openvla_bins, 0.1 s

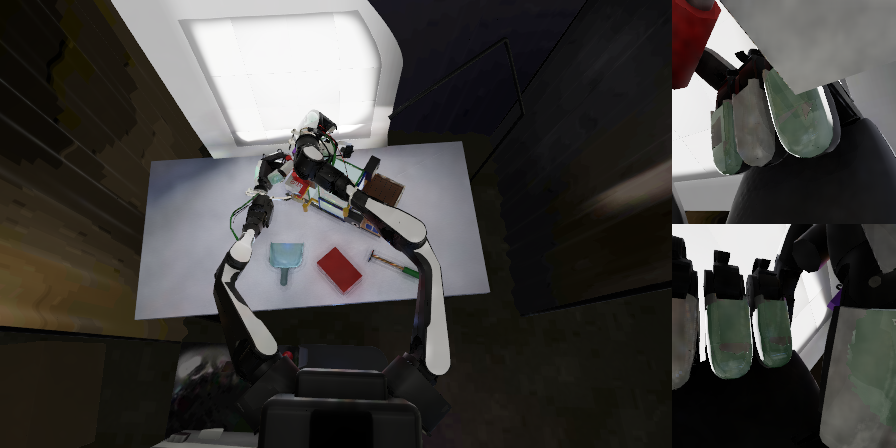R -23 -233 1054, -1 33 94, 29 90 -32, 17, tips 45 98 72, 49 55 76, 24 79 11, 36 79 -5, 51 78 -21. L -159 -219 1189, 66 -58 -48, -27 -77 58, 17, tips 21 -97 66, 22 -52 69, 16 -78 7, 32 -76 -5, 50 -74 -17. Camera 1191, 1 -35 -94

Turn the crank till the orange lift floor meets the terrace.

128 128 128 128 128 128 0 128 128 128 128 128 128 128 128 128 128 128 128 128 128 128 128 128 128 128 128 128 0 128 128 128 128 128 128 128 128 128 128 128 128 128 128 128
